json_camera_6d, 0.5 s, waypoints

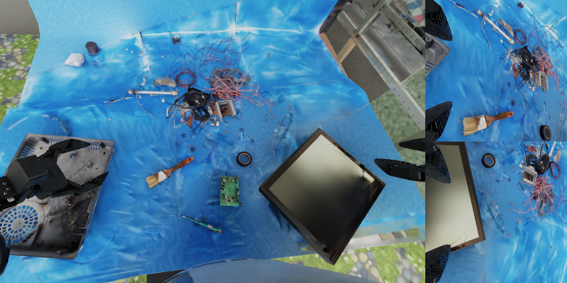R 442 26 461, -31 -14 94, 88 -41 23, 92. L -336 48 539, 41 -28 87, 52 85 3, 92. Camera 679, 9 -41 -91
{"right": {"position": [0.442, 0.026, 0.461], "rotation": [-0.359, -0.900, -0.248, 0.881, -0.415, 0.227], "gripper": 0.092}, "left": {"position": [-0.336, 0.048, 0.539], "rotation": [0.746, -0.443, -0.497, 0.523, 0.852, 0.027], "gripper": 0.092}}

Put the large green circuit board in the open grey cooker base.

{"right": {"position": [0.442, 0.026, 0.461], "rotation": [-0.359, -0.900, -0.248, 0.881, -0.415, 0.227], "gripper": 0.092}, "left": {"position": [-0.238, 0.075, 0.556], "rotation": [0.885, 0.048, -0.463, -0.043, 0.999, 0.022], "gripper": 0.092}}
